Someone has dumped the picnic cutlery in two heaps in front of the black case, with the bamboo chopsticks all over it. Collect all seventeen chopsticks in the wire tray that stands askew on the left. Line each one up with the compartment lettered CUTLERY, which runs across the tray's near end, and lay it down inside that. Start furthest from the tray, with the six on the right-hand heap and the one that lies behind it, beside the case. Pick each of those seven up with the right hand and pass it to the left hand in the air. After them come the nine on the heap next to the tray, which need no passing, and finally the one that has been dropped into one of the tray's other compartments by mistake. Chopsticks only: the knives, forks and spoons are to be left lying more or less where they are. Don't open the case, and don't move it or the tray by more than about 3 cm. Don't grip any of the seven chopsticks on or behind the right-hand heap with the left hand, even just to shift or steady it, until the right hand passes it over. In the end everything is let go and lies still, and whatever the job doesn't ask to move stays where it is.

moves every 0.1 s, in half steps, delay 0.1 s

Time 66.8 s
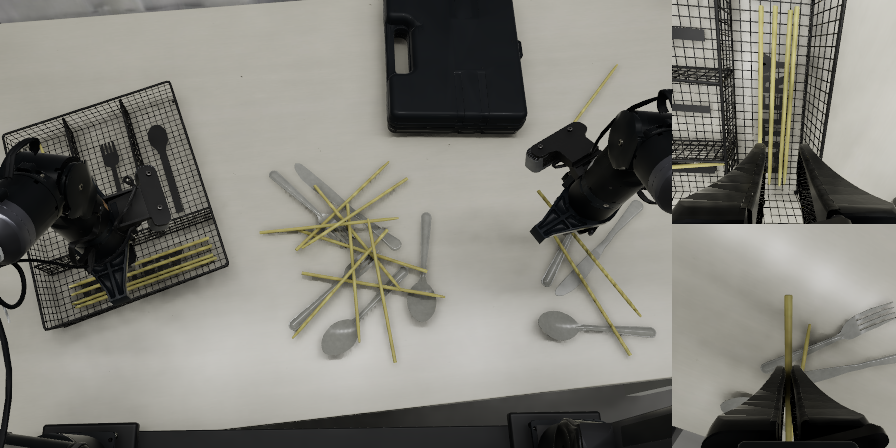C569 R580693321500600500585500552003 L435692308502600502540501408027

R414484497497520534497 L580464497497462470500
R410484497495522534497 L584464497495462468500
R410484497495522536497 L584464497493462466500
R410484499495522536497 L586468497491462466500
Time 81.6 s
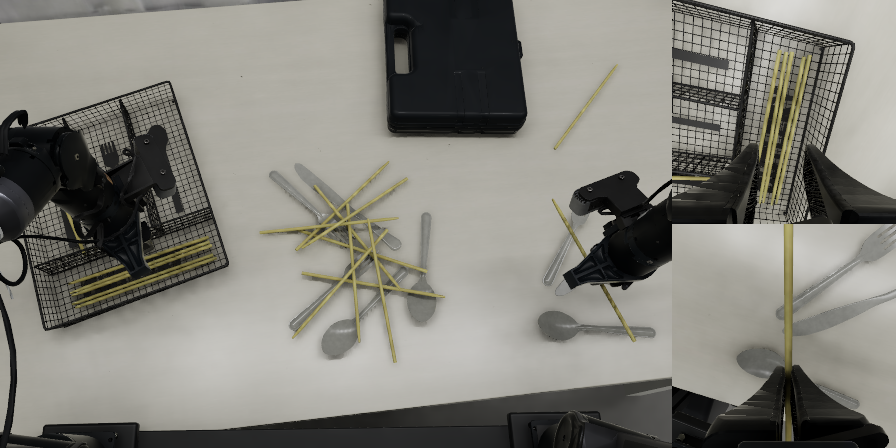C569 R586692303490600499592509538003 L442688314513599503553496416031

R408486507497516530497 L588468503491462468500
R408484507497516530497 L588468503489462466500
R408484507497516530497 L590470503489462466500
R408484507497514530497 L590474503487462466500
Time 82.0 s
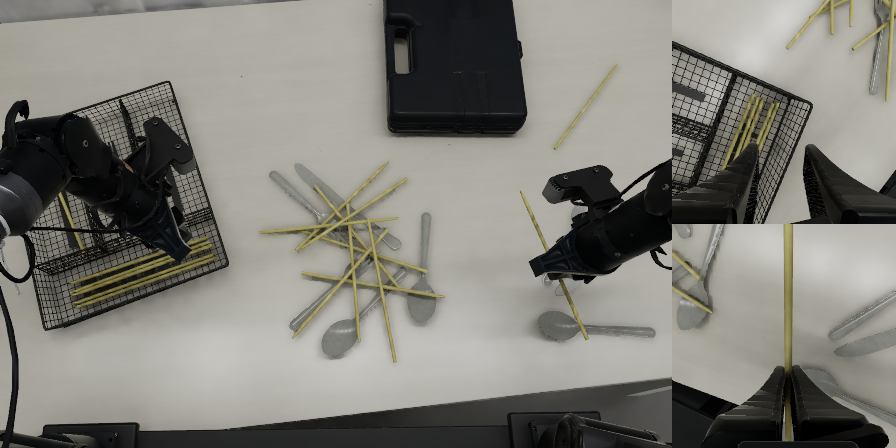C569 R572690304476597498592523532003 L454683314528596503568483429031

R410486507495514530497 L592478505485464467500
R408486505493514530497 L592480507485464467500
R408488505493514530497 L592484509483464469500
R408492503491514530497 L592490511481464469500
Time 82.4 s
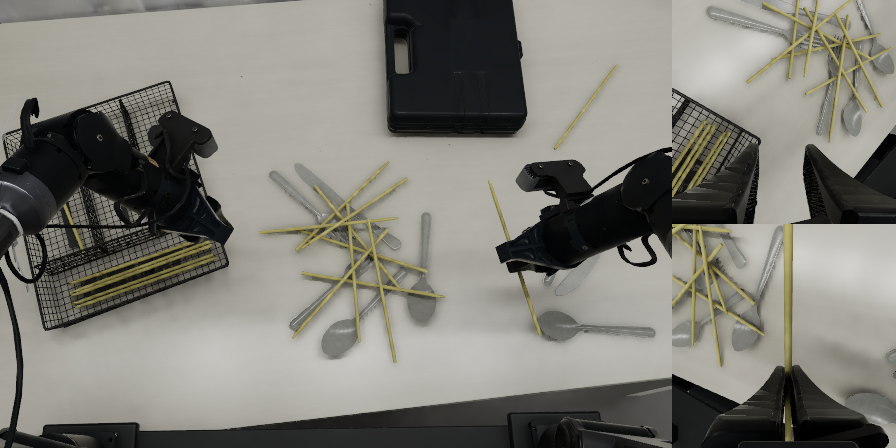C569 R559687305462593499589537526003 L468678314543590502576465445031

R408496503489514530497 L593492515479464469500
R410498503487516531497 L593496515479466467500
R410500507489516530497 L593498515477466467500
R412500509489516528497 L591498515477466469500
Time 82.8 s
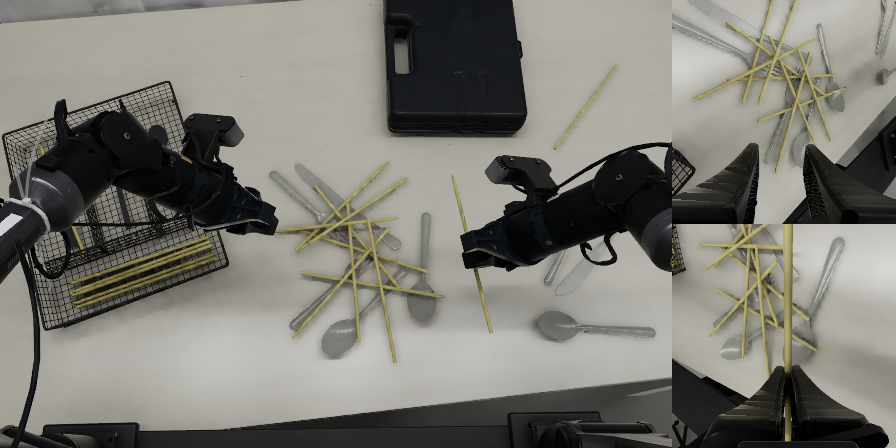C569 R544685306448585497584551519003 L482677315557582501577447465031

R412502509489514528497 L591500515475468469500
R412502509487514529497 L591500515475468469500
R412504509487514529497 L591500515473470469500
R414504509489514526497 L589500515473470469500
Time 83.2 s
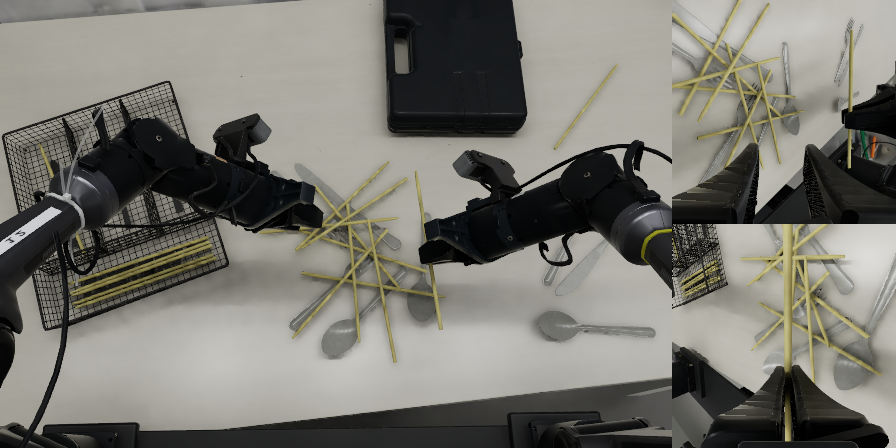C569 R530684307436577496576564512003 L497676316570572501571431486031

R442504506493512518497 L562500512481478479500
R450506506493510516497 L548514510490488488500
R456506506493508514497 L540526510496494496500
R456508508493508514497 L538534509
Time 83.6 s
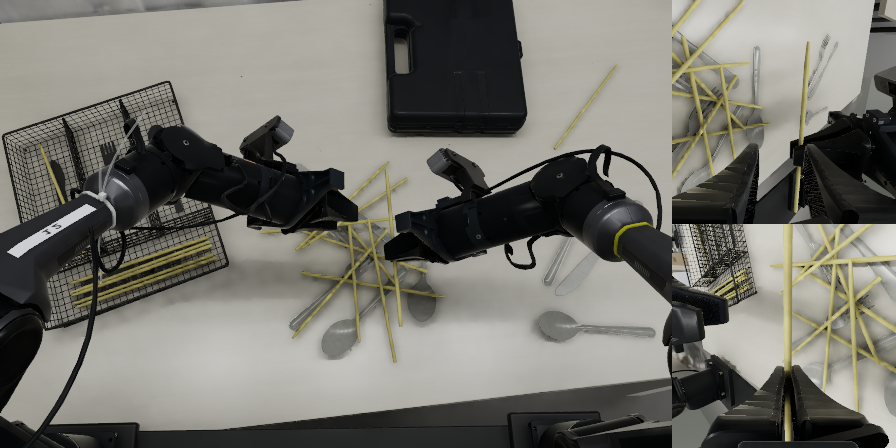C569 R520684307428569496569572506003 L507677317577564502564423500031

R462506507492508512497 L534530507
R476506507494506508497 L528524507
R488506506496506504497 L524522507
R494506506 L520520507
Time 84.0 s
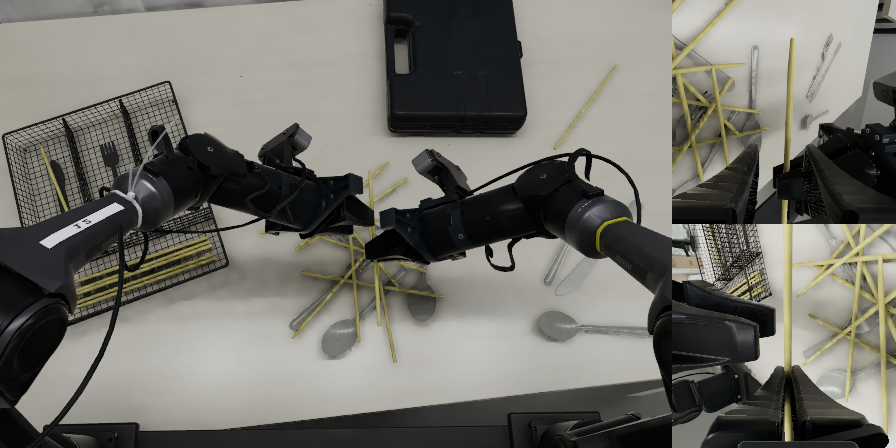C569 R515684307424565495565576502003 L511681317577564502564423502031

R496506506 L518518507
R498508506 L518518507
R498508506 L518518507
R498506504 L516516505
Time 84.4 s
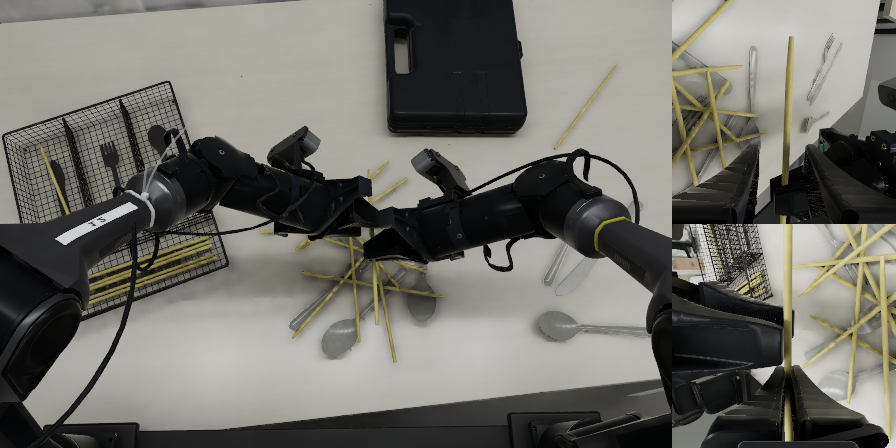C569 R514684308423564496564577502003 L514683317577564502564423502031

R500504502 L512514506
L506510506
L504508506
L504508506
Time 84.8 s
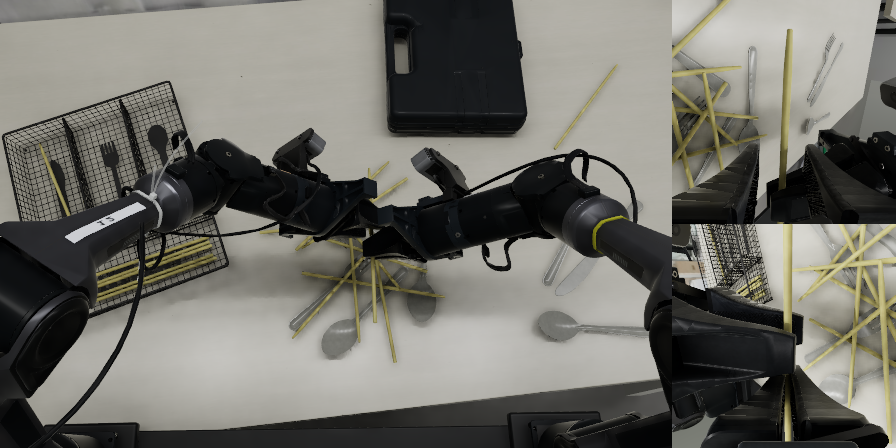C569 R514684309423564497564577501003 L515684317577564502564423502031

L504508506
L502506504
L502504502
hold
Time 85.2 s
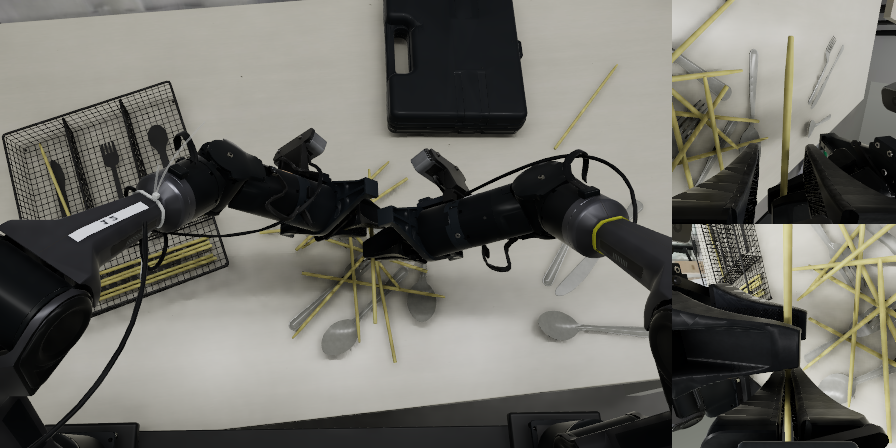C569 R514685308423564496564577501003 L516684318577564503564423501031

hold
hold
hold
L500496500500500500484
L500494500500500500484
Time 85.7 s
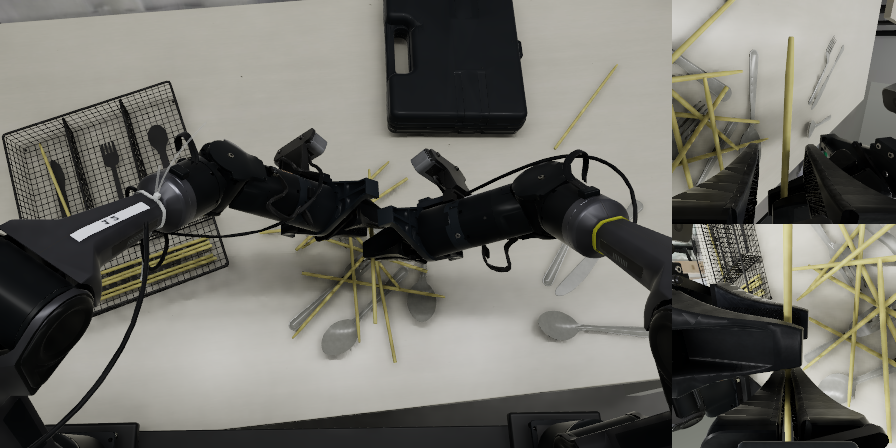C569 R514685308423564496564577501003 L516685318577564503564423501028

L498494500500500500476
L498496500500500500483
L498496498
L498496498
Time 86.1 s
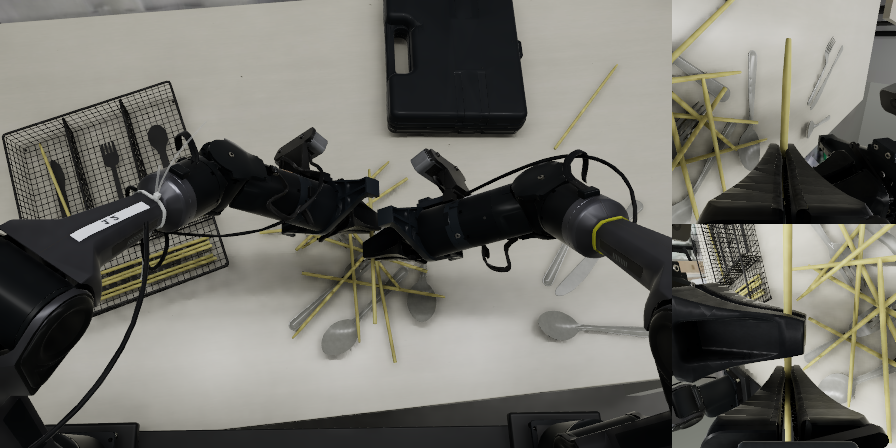C569 R514685308423564496564577501003 L516684318577564503564423501004

L498496498
R500498498500500500523
R502498500500500500523
R526484505500502496515 L472488497504504506497
R550470510500504494500 L446480496510508512497
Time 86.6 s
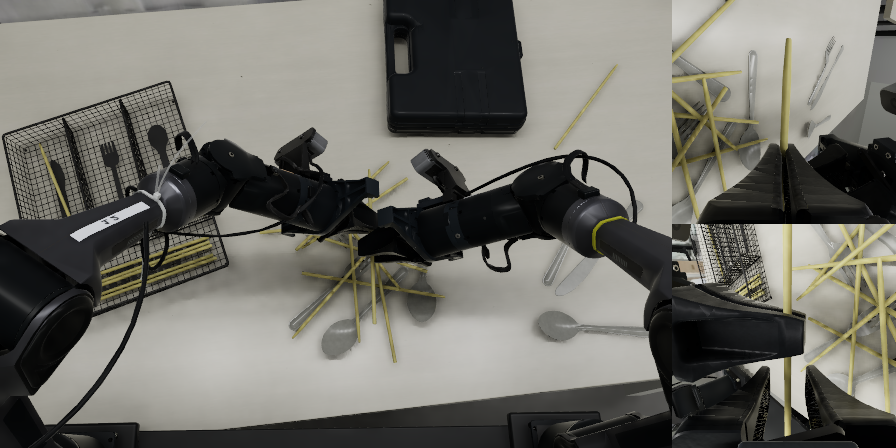C569 R514685308423564497564577500025 L516684318577564503564423500004

R569470521498506488500 L426486493519516519497
R575474531497508482500 L414498491521522525497
R574488541497510480500 L411514487523528531497
R572496545497510480500 L411522483523530533497
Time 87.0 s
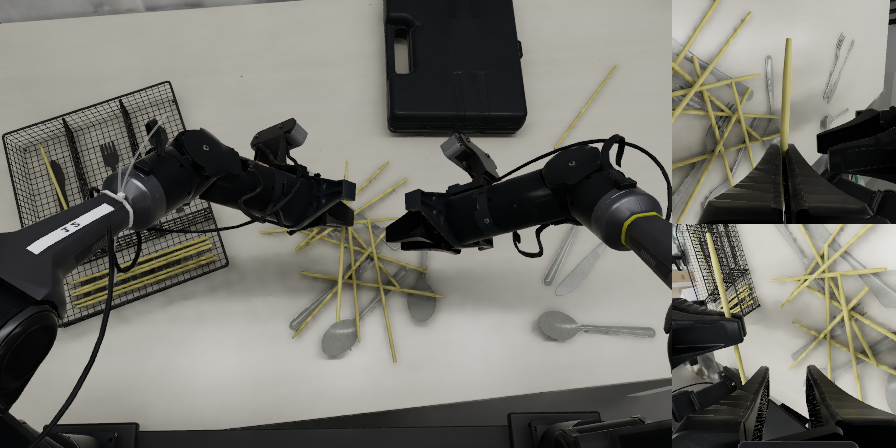C569 R524682312428569499569572496025 L505681318570571505571431486004

R572502549497512480500 L409526483521532533497
R570508551495512478500 L409526483521534531497
R570510551493512478500 L409524483519534531497
R570512551495512478500 L411524483519536531497
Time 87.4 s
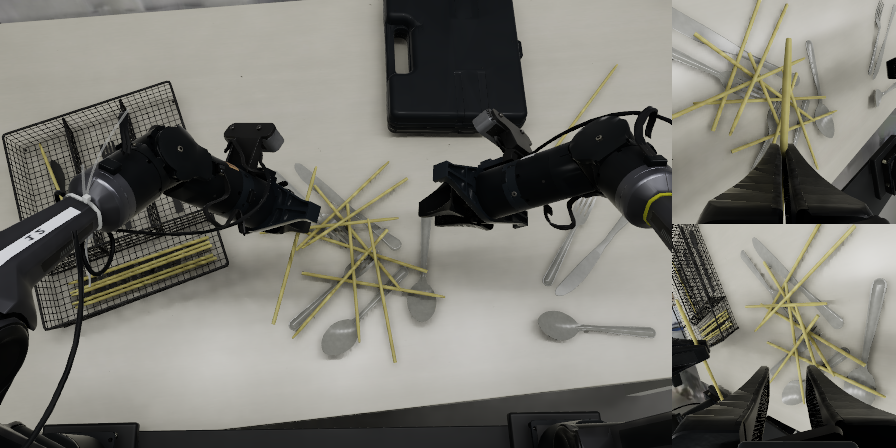C569 R535682321436576503576564490025 L492684317557582505578448465004

R572512551495514480500 L411524483517536533497
R572512551495514480500 L411526483515538533497
R572510553495514478500 L409526483513538532497
R572510553495514478500 L409524483513538532497
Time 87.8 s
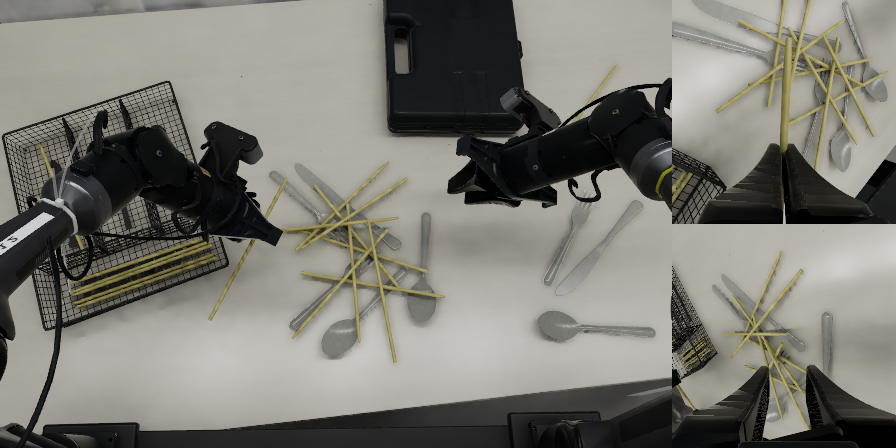C569 R545684330444583506581556482025 L478686316543590504576466445004

R574510553497516478500 L409524483511538532497
R574512551497516480500 L411524483509538532497
R574510553497516480500 L409524483507540532497
R576510555497516478500 L409524483505540534497
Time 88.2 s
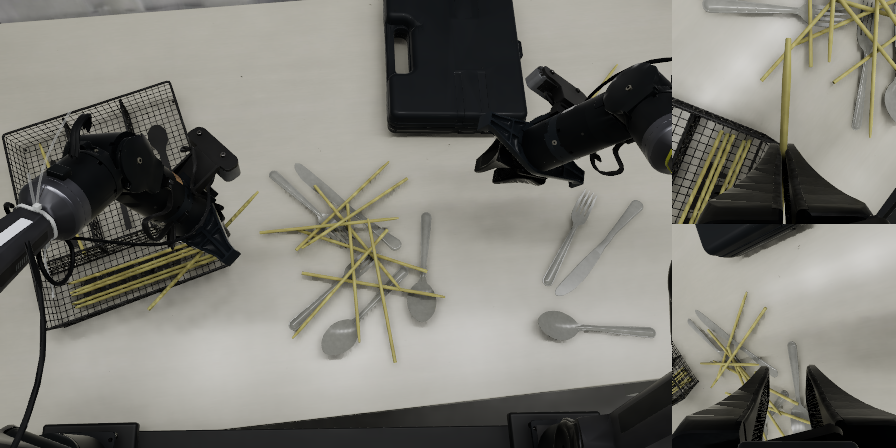C569 R556686339454588509585547475025 L464689315528596505567484427004

R576510555499516478500 L409522481503540534497
R576510553499518478500 L409522481501540532497
R576510553499518480500 L409522481499540532497
R576508555499518480500 L409522483499542532497
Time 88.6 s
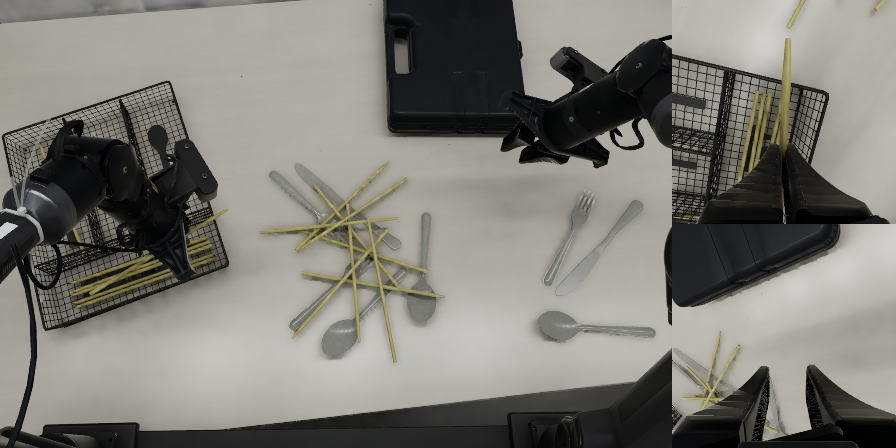C569 R567689348465593512587537467025 L451692314512599505551498414004

R578508555501518478500 L437516484497528522497
R578506555501518478500 L466510487496516512497
R578508553501518478500 L486506489496504504497
R580506555501520480500 L492506488
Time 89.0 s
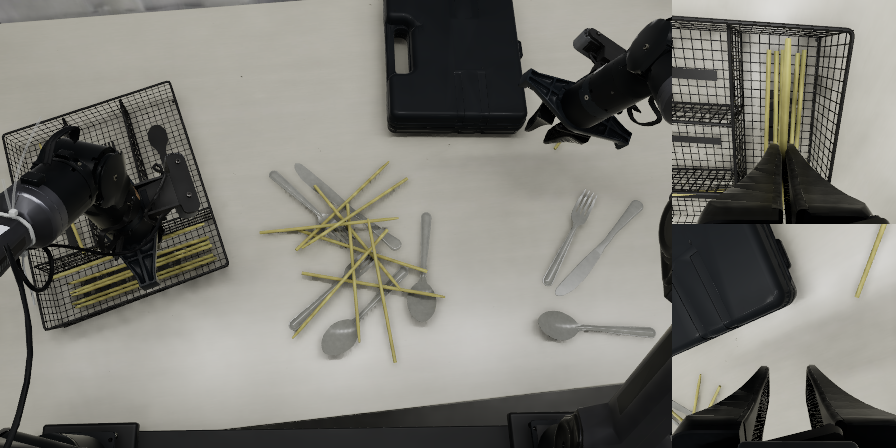C569 R577691357476596515587529459025 L442694313501600504537504407004

R580506553501520480500 L494506488
R580506553501520480500 L494506488
R578506553503518478500 L496504490
R578506551503520478500 L496502494
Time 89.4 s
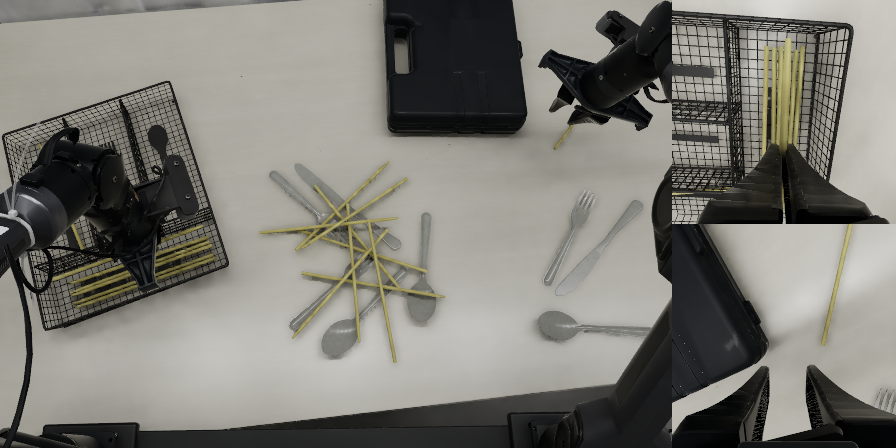C569 R588693366487597518585521452025 L442694312501600503538503407004

R578504551503520480500
R574502545503518482500
R561500534503514484500
R551498526501512486500
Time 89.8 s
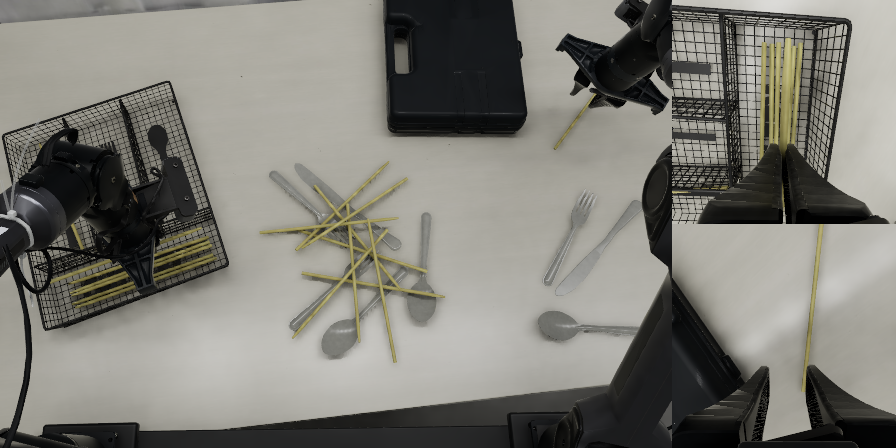C569 R598696374497598520582514445025 L441694312501600503538502407004

R545496524502510488500
R543494522504510490500
R539494517502510490500
R534494513502508492500
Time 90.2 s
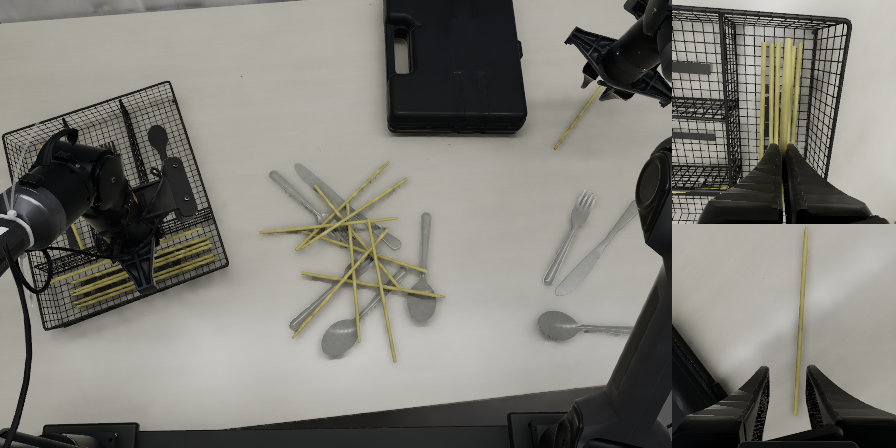C569 R603697378503598521581510442025 L441694312501600503538502407004

R533494513502508492500
R526492507502506494500
R522498503500506494500
R518502501498504496500
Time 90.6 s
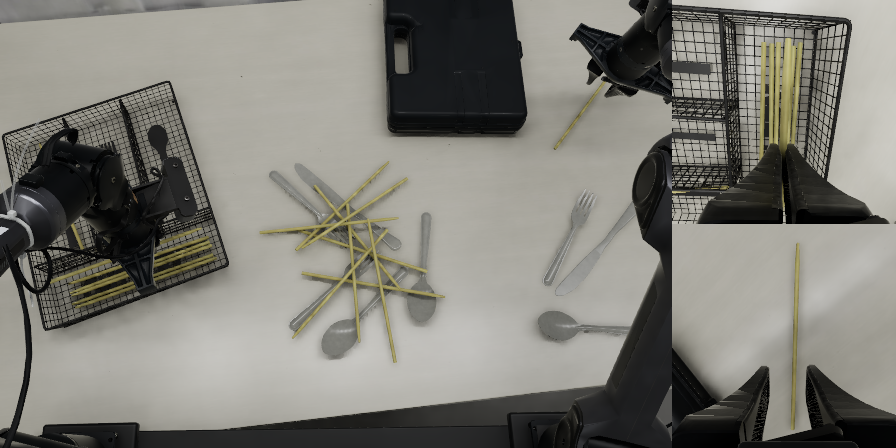C569 R605698380505598521580509440025 L441694312501600503538502407004

R516506499
R514502499
R516496499
R516494499
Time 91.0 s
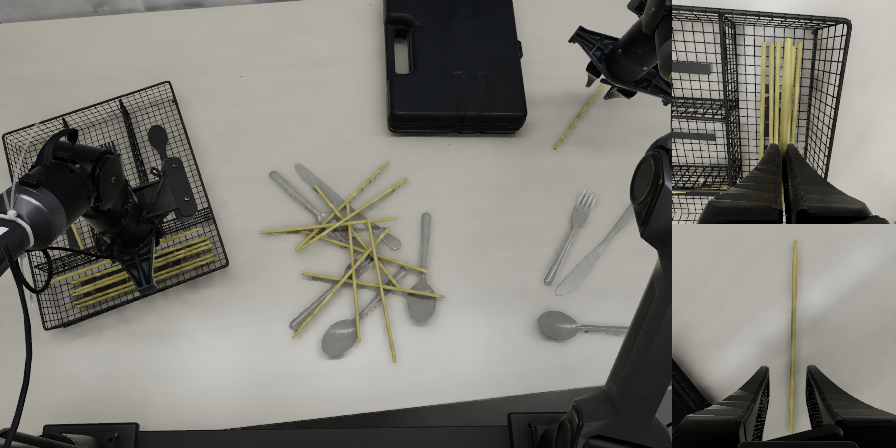C569 R605699380505598520579508440025 L441694312501600503538502407004

R516494499
R514492499
R514492499
R514494499
R510494502
R504494502
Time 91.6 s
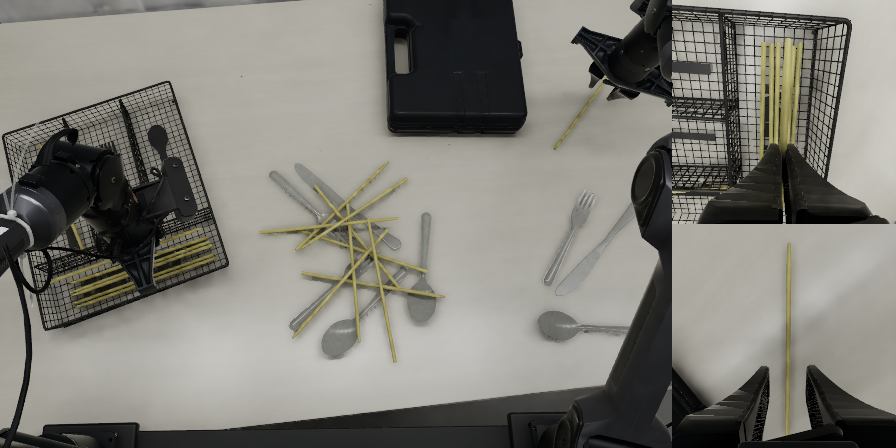C569 R607699380506598519579507439025 L441694312501600503538502407004

R500494502
hold
hold
hold
R488514492494500500489 L500528500
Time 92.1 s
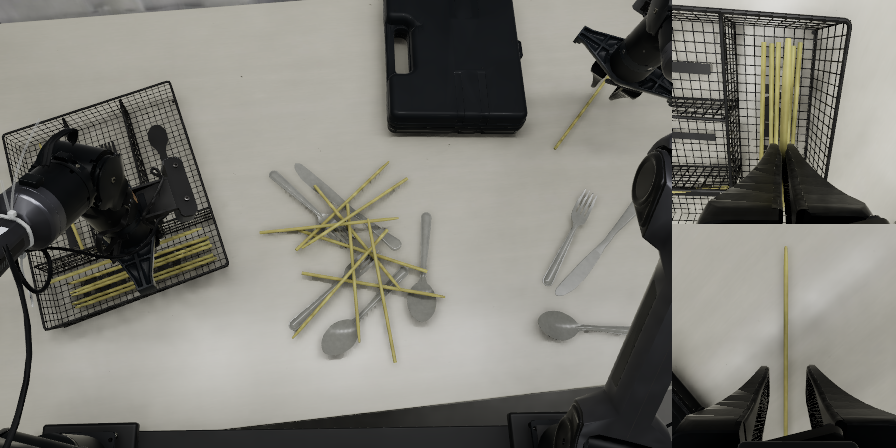C569 R607699380507598520579507439025 L441694312501600503538502407004

R477532485490500502489 L500558500
R471546477486500503494 L500580500
R463560471482500505500 L500590506
R469568477484500505500 L500576506
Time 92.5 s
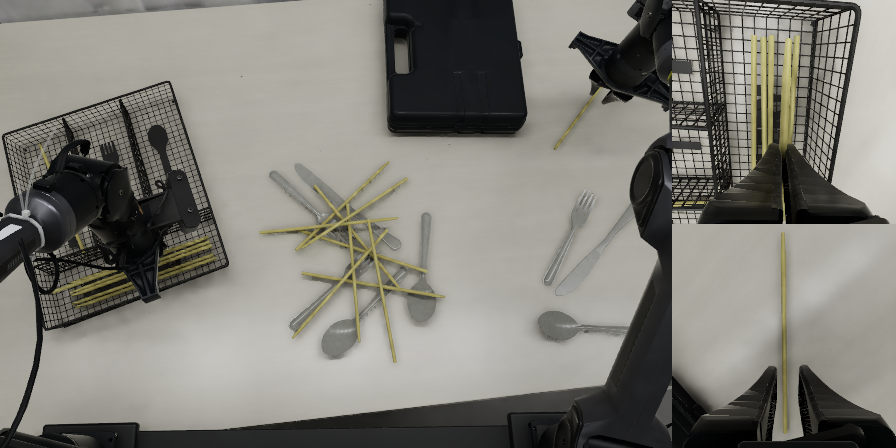C569 R605702378506599516578505438015 L441702310500600501538501407004

R475572485484500505500 L502560508
R486570493490500502500 L502538508
R492566498 L502526506
R496550502 L502516504
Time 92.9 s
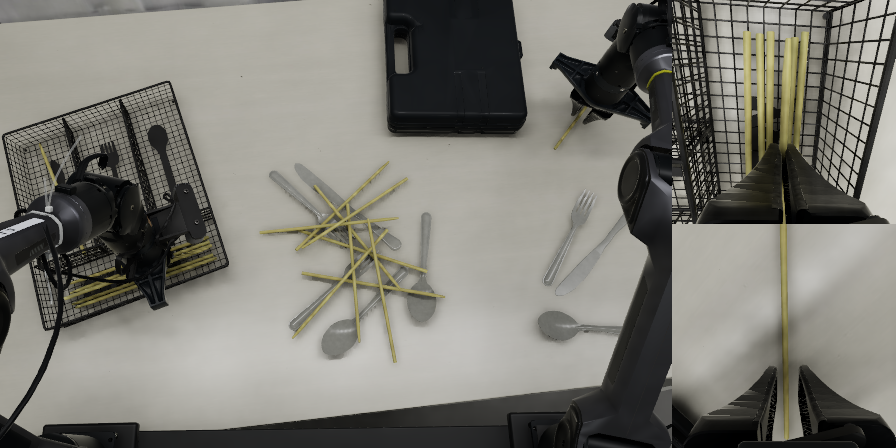C569 R602712375505600508578502437014 L441711311500600501537501407004

R496540504 L502512504
R496528502 L502510502
R496520500 L502508502
R496520500 L502508504
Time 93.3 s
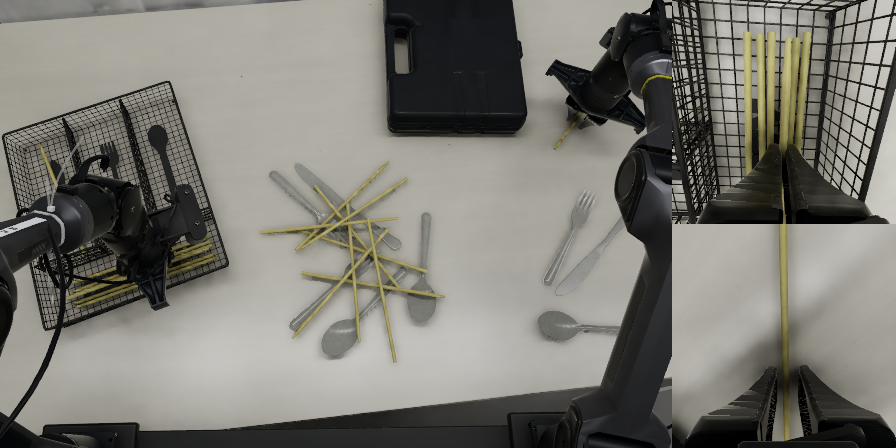C569 R602715376505600509578502437014 L441711311500600502537501407004

R496520500 L502508502
R494518500 L502506502
R494520500 L502504502
R496518498498500500485 L502502500500500500514
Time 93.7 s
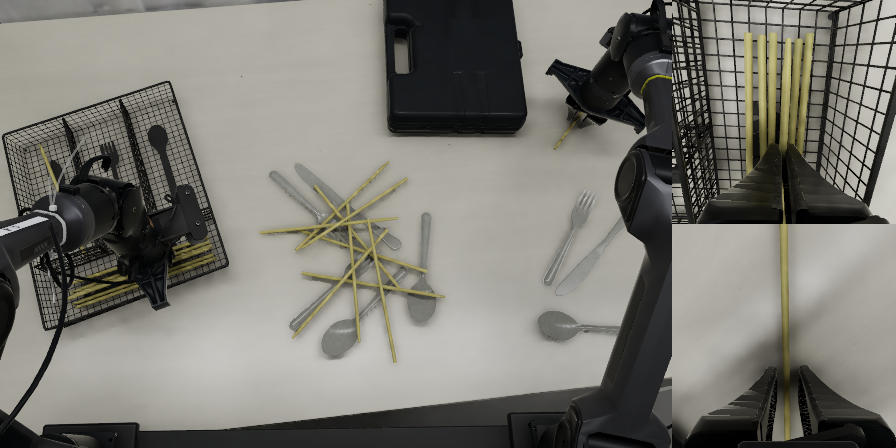C569 R602715376505599509578502437014 L441712311501600502537502407004

R498518496498500500485 L502502500500500500511
R496518494 L500500500500500500507
R496516494
R496516494
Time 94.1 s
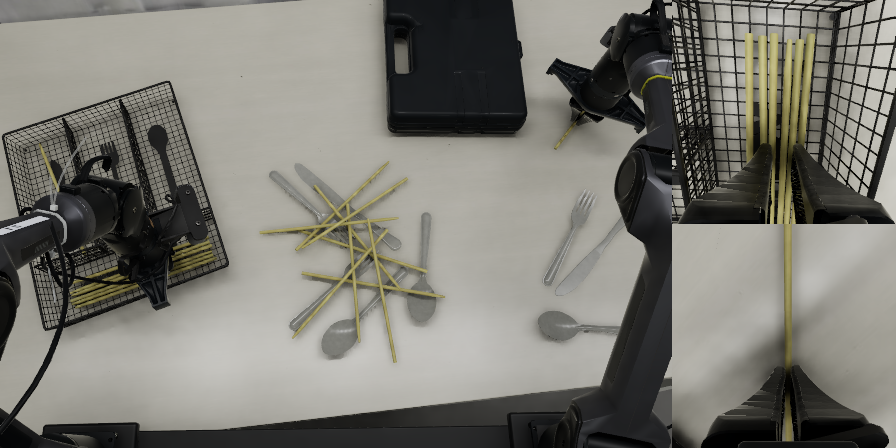C569 R602715376505599510578502437003 L441712311501600502537502407014

R496516494
R496504494 L500470500
R496492494 L500440500
R496494494 L502444500
R494462492502500500497 L502414504
